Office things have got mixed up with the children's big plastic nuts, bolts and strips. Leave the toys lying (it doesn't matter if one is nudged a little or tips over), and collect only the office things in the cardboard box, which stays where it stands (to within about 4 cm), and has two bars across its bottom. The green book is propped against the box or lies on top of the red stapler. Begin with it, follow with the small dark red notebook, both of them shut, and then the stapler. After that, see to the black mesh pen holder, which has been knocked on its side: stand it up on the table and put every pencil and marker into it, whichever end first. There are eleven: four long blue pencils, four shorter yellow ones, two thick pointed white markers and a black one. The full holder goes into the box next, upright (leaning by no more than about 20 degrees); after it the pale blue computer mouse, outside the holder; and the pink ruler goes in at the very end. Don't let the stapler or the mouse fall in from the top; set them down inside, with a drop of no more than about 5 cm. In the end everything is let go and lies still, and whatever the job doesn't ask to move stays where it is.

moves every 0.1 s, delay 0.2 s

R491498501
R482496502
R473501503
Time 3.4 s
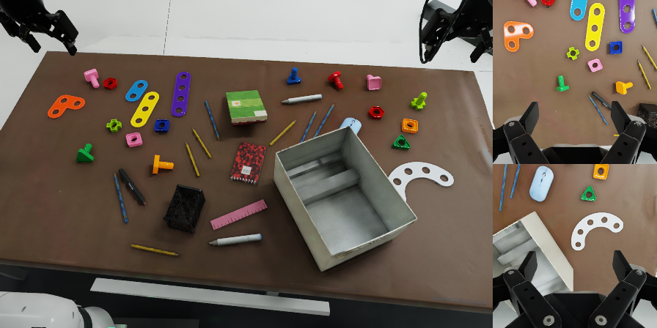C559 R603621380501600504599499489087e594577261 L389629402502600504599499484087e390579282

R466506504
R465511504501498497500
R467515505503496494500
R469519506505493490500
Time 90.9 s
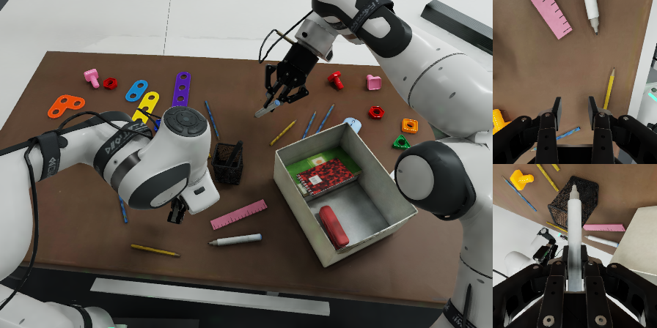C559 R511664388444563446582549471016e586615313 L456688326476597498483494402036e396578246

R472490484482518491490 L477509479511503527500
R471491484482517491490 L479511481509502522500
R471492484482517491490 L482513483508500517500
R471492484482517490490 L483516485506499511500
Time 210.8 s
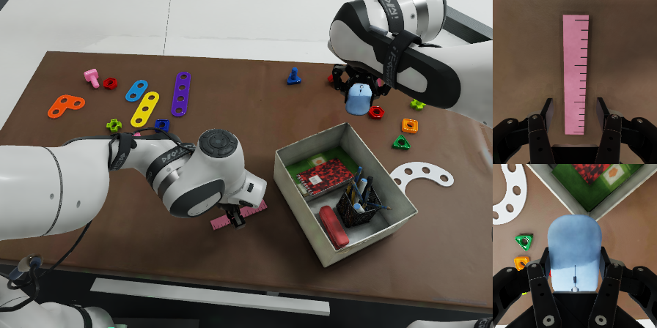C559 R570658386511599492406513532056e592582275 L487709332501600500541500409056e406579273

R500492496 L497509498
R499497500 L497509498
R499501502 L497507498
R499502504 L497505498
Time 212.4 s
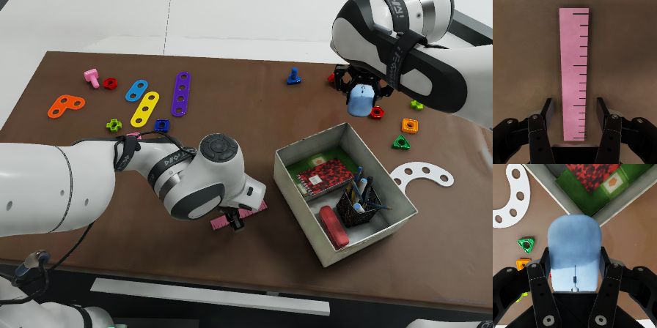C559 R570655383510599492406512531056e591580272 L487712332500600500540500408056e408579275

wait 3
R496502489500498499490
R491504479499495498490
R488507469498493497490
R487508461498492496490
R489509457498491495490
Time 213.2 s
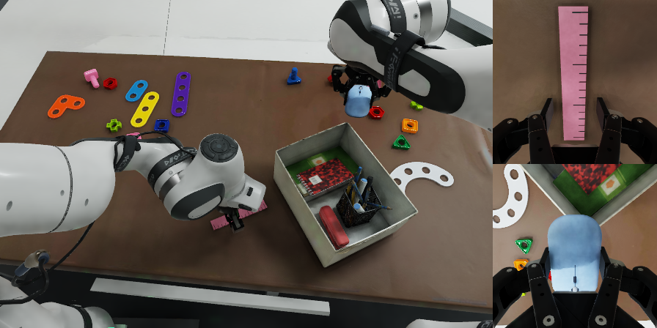C559 R567656382510599492405512530056e591580271 L486712331500600500539500408056e408579275

R491510455499491495490
R494514457499491496490
R495518460500491496490
R497523464500491496490
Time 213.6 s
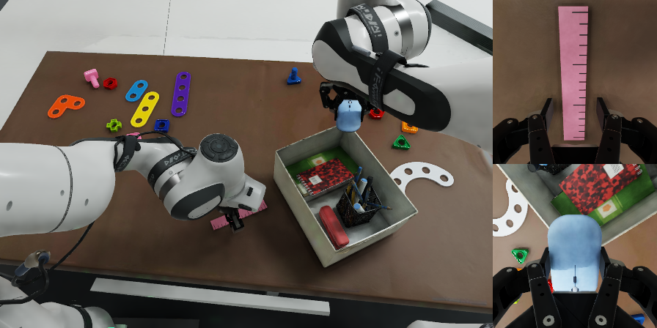C559 R561660373515598489404517522056e588579267 L486712331500600500539500408056e408579275

R498526467499491496490
R500529472499491497490
R502531477499491497490
R504533482500492497490
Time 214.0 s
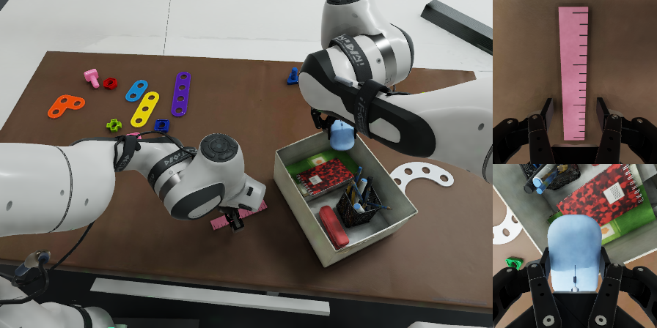C559 R558667365519598489403520514056e586577262 L486712332500600500539500408056e408579275

R506534486500493497490 L500501500
R508535490501494497490
R509535494501495497490
R509535497501496497490 L500501500500500500460
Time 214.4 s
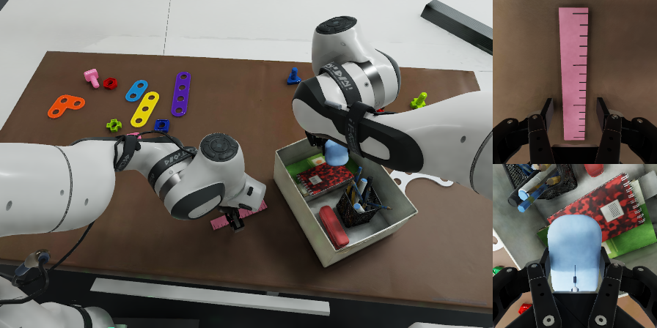C559 R556677360519597488402521508056e585577261 L486712332500600500539500408056e408579275

R508534499501497497490 L500501500500500500460
R507529501501497497490 L500501500500500500460
R506524502502498497490 L500501499500500500460
R506515502502499496490 L499502498500500500472
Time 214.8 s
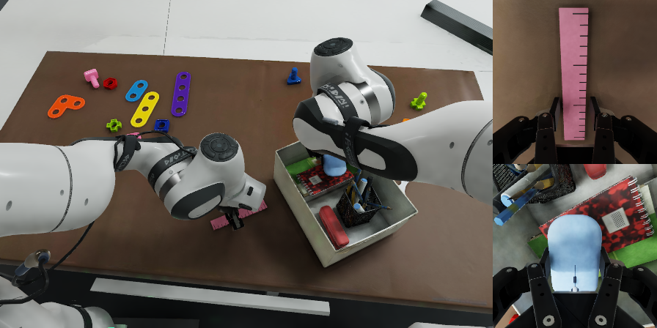C559 R557686359520597488402520506056e585578262 L486712332500600500539500408034e408579275

R506509501502499496490 L500502498500500500473
R506504501502499496490 L500492498500500500473
R506503501502499497490 L499482498
R506503501502500497514 L499470498499505499490
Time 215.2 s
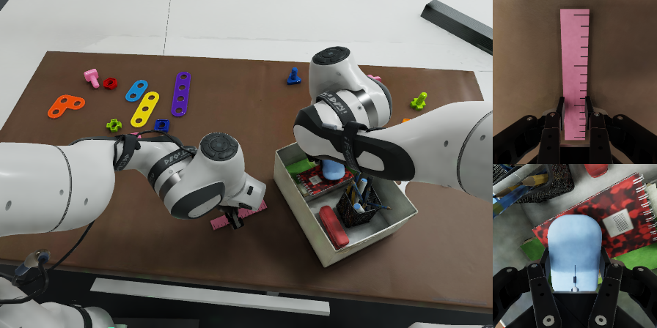C559 R557691359520597488402521505056e586578265 L487712332500600500539500408027e407579274

R506503501502500497514 L500460499498510498490
R505503500502500497514 L501450499496515497490
R504502499501500498511 L501445499495519496490
R502502499 L501454499496515496490
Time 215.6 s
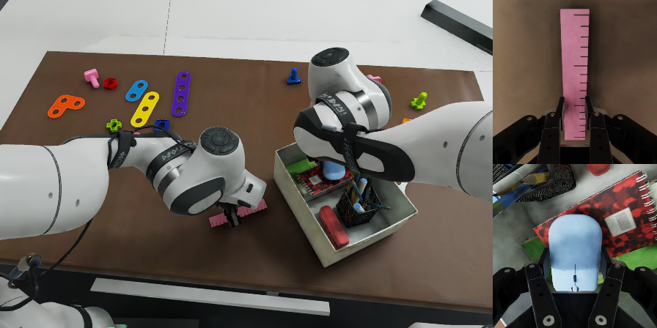C559 R557691360521597489403522505065e586578265 L486706332499600499533499405027e406579272

R501488500 L503453499495517495490
R500475501 L504451497494519495490
R499456502 L508446498493523495490
R498440500 L512442500493524495490
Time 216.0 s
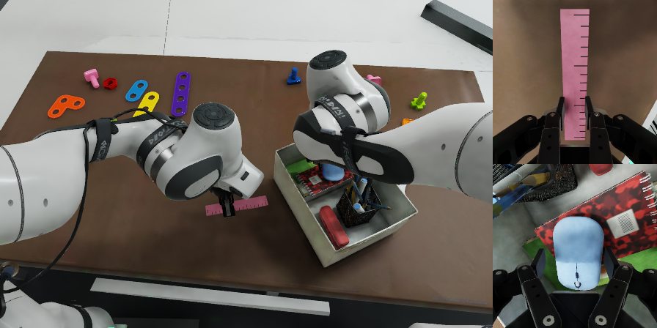C559 R558691360522597489403523505070e586578264 L485693332500600495514495401027e402577266

R500429497500501500500 L519441502493525494490
R500426495499502502500 L525443503493525494490
R507430495499505505500 L534450506492525494490
R516436496500507507500 L541456508492525495490
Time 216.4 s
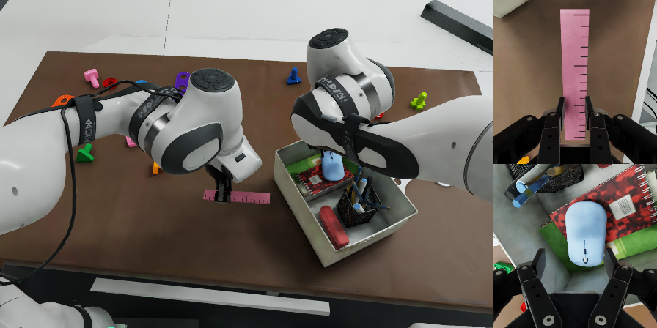C559 R558678362525596492404526508070e585577261 L486677334500599490488490401027e400577265

R527449499500509508500 L544469510491522495490
R534460501500510508500 L544480511491518496490
R531470499499508508500 L538489511493514497490
R532478500499508508500 L535493511494513497490
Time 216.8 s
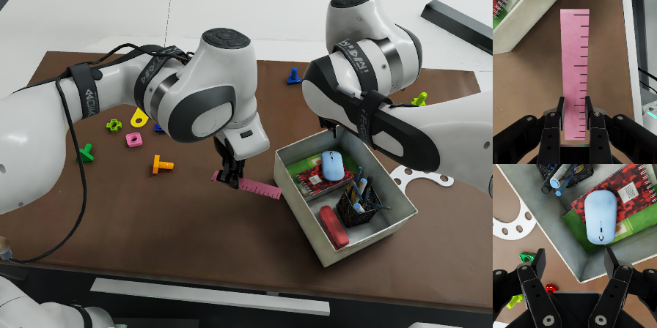C559 R564661364523597493404523517070e584576255 L494663336500599485464486408027e403578269

R534482500499507508500 L533493510495513498490
R534483500500507508500 L531492510496513498490
R536484502500507508500 L531492511496513498490
R537485503501507508500e509499495 L532493512497513499490
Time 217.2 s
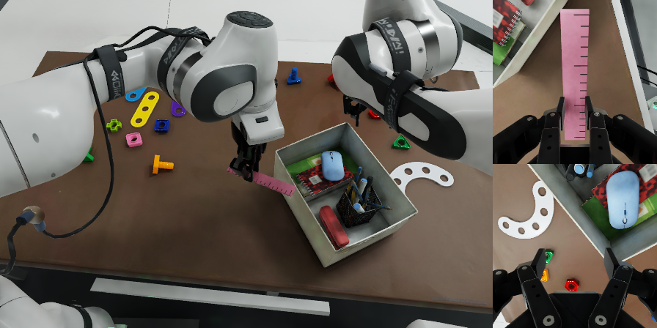C559 R577656367519598493406520528070e586576254 L502661338500598480452482414027e409580278

R536486505502507508500e510499497 L531494513497513499490
R536488506502507509500 L525496510498510500490
R533489508502506509500 L519498507499506500490
R529491509502505508500 L512499505500503500490
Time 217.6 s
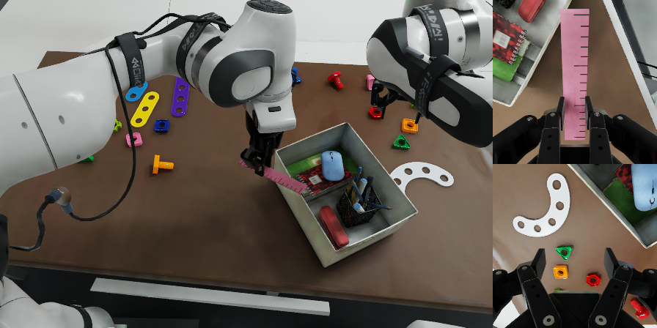C559 R591654369516599493409517538070e588576254 L508659340498597476442480421027e414583284

R523493509502504508500 L508498503
R518495510502503508500 L506497502
R513496509501501508500 L505497502
R509497509501500508500 L505498501
